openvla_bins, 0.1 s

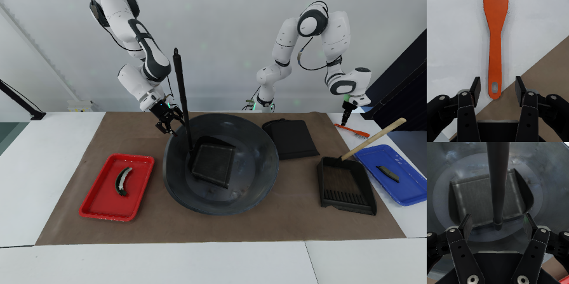R -157 -56 758, 64 69 34, -49 70 -52, 72. L 878 -134 1052, 24 73 64, -64 61 -47, 51. Camera 803, 3 -58 -81

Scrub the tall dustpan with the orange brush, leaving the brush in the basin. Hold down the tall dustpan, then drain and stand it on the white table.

128 128 128 128 128 128 211 128 128 128 128 128 128 150
